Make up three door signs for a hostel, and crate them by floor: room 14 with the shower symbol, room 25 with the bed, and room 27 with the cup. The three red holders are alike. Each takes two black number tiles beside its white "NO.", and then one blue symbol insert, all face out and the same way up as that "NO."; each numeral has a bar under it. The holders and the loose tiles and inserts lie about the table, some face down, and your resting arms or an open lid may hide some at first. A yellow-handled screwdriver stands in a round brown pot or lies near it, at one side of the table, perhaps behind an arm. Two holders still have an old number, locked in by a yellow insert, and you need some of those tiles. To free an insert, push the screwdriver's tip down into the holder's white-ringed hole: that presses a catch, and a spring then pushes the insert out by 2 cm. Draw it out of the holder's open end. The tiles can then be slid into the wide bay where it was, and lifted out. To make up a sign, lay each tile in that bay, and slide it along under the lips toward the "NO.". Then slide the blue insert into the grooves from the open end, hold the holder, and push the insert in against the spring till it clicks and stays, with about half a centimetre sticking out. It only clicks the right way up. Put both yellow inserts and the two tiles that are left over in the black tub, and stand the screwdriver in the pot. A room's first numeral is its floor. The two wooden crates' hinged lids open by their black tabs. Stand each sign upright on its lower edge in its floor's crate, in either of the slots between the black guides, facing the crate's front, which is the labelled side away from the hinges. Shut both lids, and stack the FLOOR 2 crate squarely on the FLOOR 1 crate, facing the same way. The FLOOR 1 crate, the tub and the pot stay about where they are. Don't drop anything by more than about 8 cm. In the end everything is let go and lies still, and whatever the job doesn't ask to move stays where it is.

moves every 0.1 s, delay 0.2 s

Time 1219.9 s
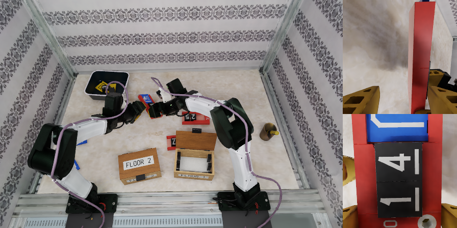C556 R475704383427568511562559551070 L462698386556558559560423519044

L506491516502497498500
L506493516502497499500
L505492515502497499500
L503489514502497499500
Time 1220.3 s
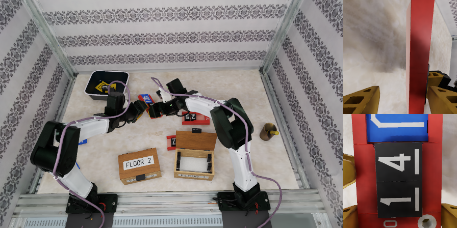C556 R475704383427568511562559551070 L464699387557558558560422519044

L501487513503496498500
L500487512503496498500
L500487512502496499500
L499488511502496499500
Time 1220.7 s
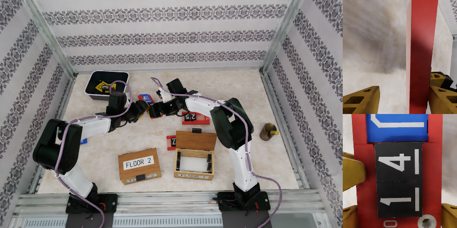C556 R475704383427568511562559551070 L465700387557558558560422518044

L499490509502496499500
L498496505
L498500502
hold
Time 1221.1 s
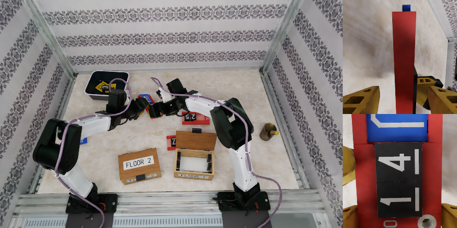C556 R475704383427568511562559551070 L465697390557556561558421518044

hold
hold
hold
L501499500500501500464
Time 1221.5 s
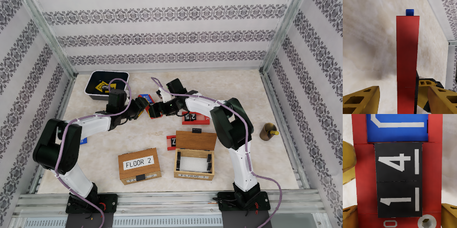C556 R475704383427568511562559551070 L465697390556556561558421519044

L501499500500501500464
L501499500500501500481
L500500500500500500493
L500500500500500500493
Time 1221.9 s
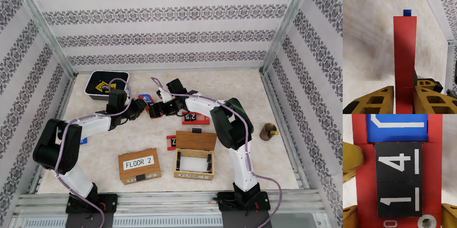C556 R475704383427568511562559551070 L465697390556556561558421519016

L500500500500500500493
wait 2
R500500500500499500522
R500500500500499500522
R501500500500500500515
R502502499 L500497501
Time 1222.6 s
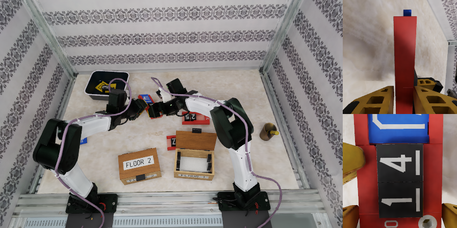C556 R474703383426567511561559552090 L465698390556556561558421520016

R502502499 L500496501
R502502499 L500496501
R511499496498500498500 L500496501
R519496493496499497500 L500496501
R528488491496499497500 L500496501
R533485490495500497500 L500496501
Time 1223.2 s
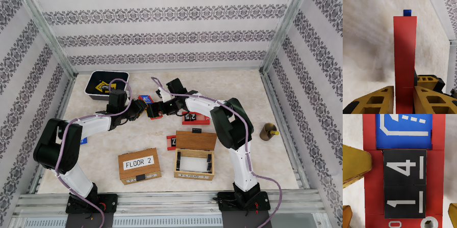C556 R474702383426566511561559553091 L465698390556557561558421520016

R534487490495501497500 L500496501
R527494490494501496500 L500496501
R522500491493501496500 L500497501
R518504493493502496500 L500497501
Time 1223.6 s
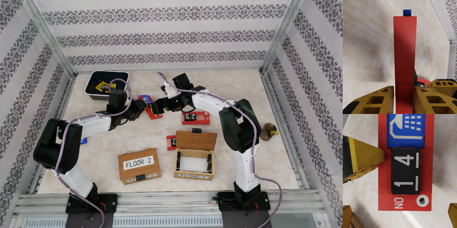C556 R482694383426566513561558554091 L465698390556557561558421520016

R517504495494503496500 L500497501
R511504496495503497500 L500497501
R506506496496502498500 L500497501
R502510496496501498500 L500497501
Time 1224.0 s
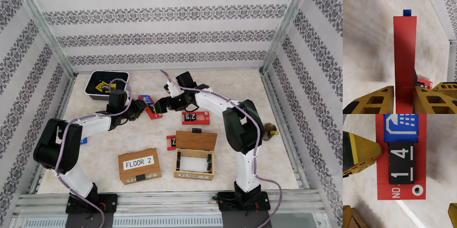C556 R484694383427567511562559552091 L465698390556557561558421520016

R500512496496501498500 L500498500
R499514497496501498500
R499514497496501498500
R499514497496501498500
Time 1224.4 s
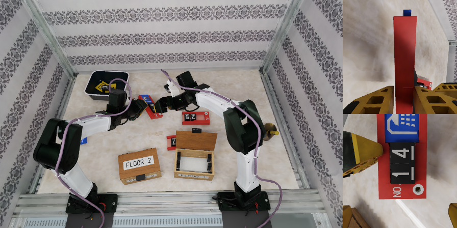C556 R484693383427567512562559552091 L465697390556556561558421519016

R499514498496501498500
R500514498496502498500
R500514498496502498500
R501514499496502498500
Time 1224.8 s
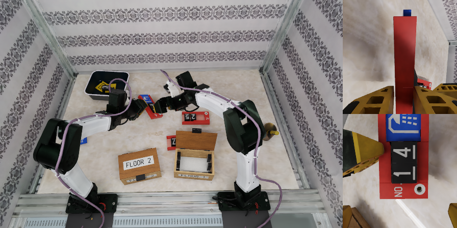C556 R484693382427567511562559552091 L465697390556556561558421519016

R501512500497501498500
R501511501498501498500
R501509501
R501505501
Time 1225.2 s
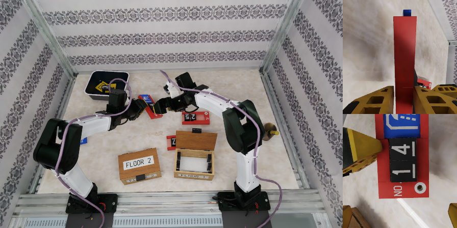C556 R484695382427568510562560550091 L465697390556556561558421519016

R501502501
hold
hold
R494503503502500500500
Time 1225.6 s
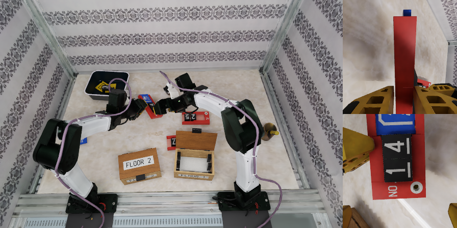C556 R484696382428568510563560549091 L465697390556556562558421519016

R487506506503499502500
R483510506503499502500
R483510505
R485506505
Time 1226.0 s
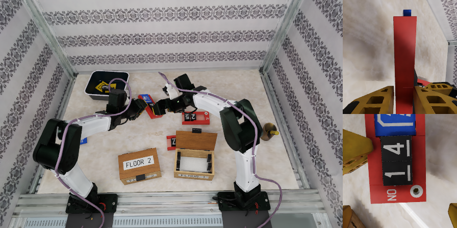C556 R481699382428568510563559551091 L465697390556556562558421519016

R488502505
R491499506
R493499505502500501500
R493500505
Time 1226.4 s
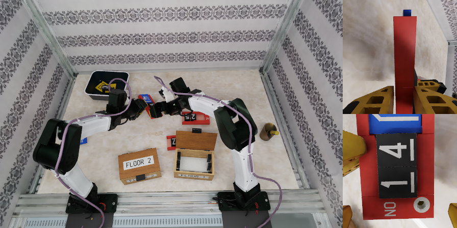C556 R478702382427568510562559551091 L465697390556556562558421519016

R492501504
R491500504501499501500
R492498504
R494495505
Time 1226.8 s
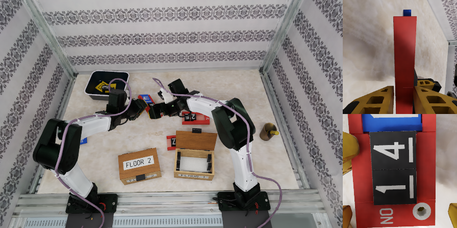C556 R477705382428569509563559551091 L465697390556556561558421519016

R495491507502500502500
R495489507503500502500
R495488507503500502500
R495490506503500502500
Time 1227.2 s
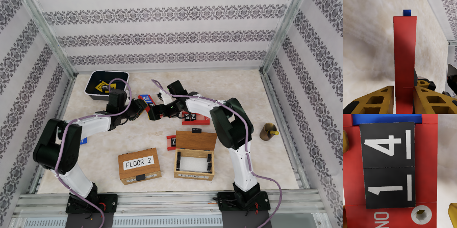C556 R476706381428569508563559550091 L465697390556556561558421519016

R496493504
R498497502
hold
hold
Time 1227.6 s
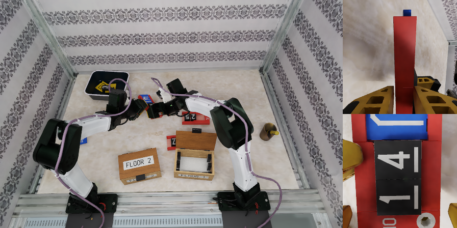C556 R475704383427568510562559552091 L465697390556556561558421519016

hold
hold
R500500500500500500469
R500500500500500500469
R500500500500500500484
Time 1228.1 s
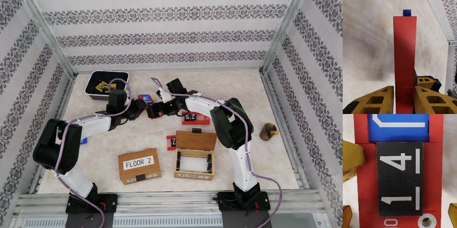C556 R475704383427568510562559552076 L465697390556556561558421519016

R500500500500500500490
R500500500500500500490
R500500500500500500490
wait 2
L500500500499500500522
L500500500500500500522
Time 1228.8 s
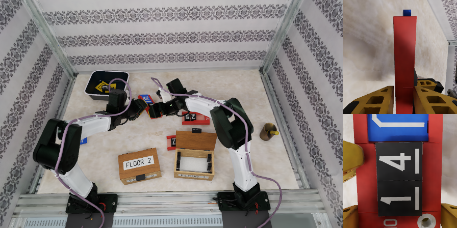C556 R475704383427568510562559552070 L465697390556556561558421519016

L500501500499500500515
R500496499 L500503499
R499495499 L499505499
R499495499 L499505499
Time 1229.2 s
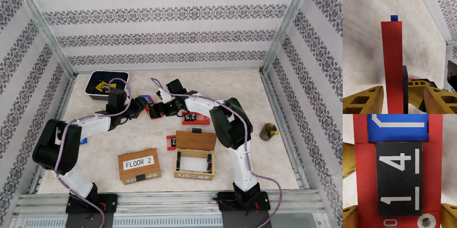C556 R475705383428569510563559551070 L465696391556554563558420517036

R500495499 L493504492496501502500
R500495499 L487502485494501502500
R500495500 L481494477495501502500
R500495499 L478490474496501502500
R500495499 L479492472496502502500
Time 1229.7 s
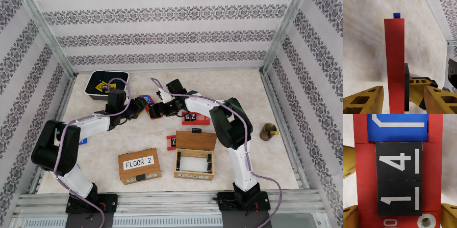C556 R475705383428569510563559551070 L464695389556555562558421519036

R500496500 L486501477495503502500
R500496500 L489505482496502502508
R500496499 L490507486497501502508
R500496499 L489504489499501502500
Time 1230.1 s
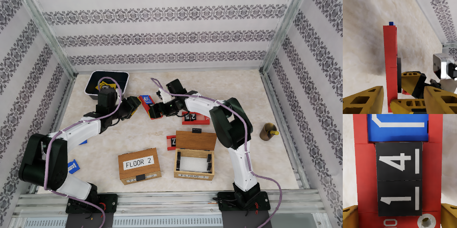C556 R475705383428569510563559551070 L458687384554554564558420518040

R500496499 L491504492
R500496499 L497507495
R500496499 L502513496497502502500
R499496499 L504515497497503501500
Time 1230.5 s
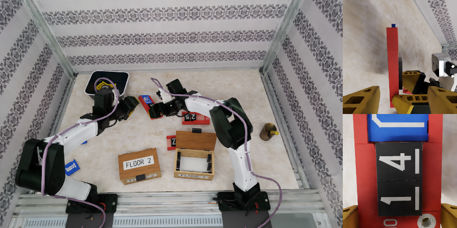C556 R475705383428569510563559551070 L455685383553553566558420518044

R500496500 L505517499497503501500
R500496500 L506518500497503501500
R500496499 L506518501497503501500
R499496499 L506515500497502501500
R500497500 L506512499498502501500
L506511499498502501500
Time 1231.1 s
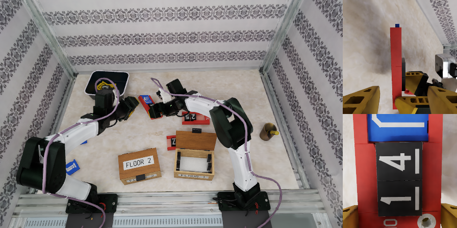C556 R475705383428568510563559551070 L456687384553554565558421519044

L504511500
L503511500
L503509500
L502505500
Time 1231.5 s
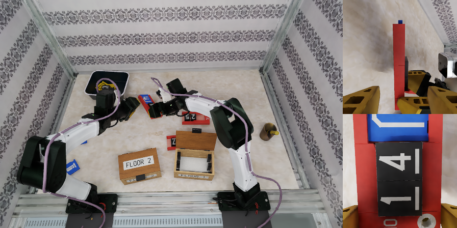C556 R475704383427568510562559552070 L456689384553555564558421520044

L501502500
hold
hold
L505503505501501499500
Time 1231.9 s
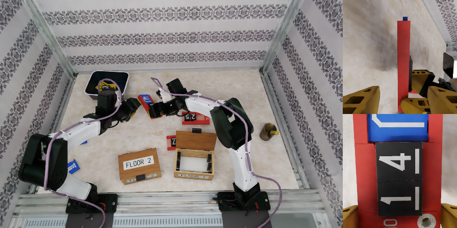C556 R475704383427568510562559552070 L457690384553556563559421520044

L510505510
L514509512
L514506513501501498500
L512499515
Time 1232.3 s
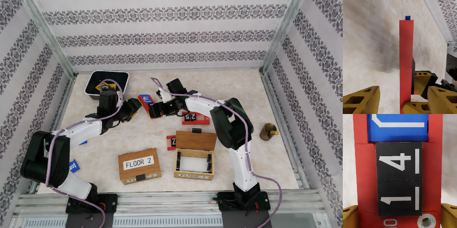C556 R475704383427568510562559552070 L459694385554557562559422520044

L509493516503499498500
L507489514503499498500
L506490513502499498500
L506493512501498498500
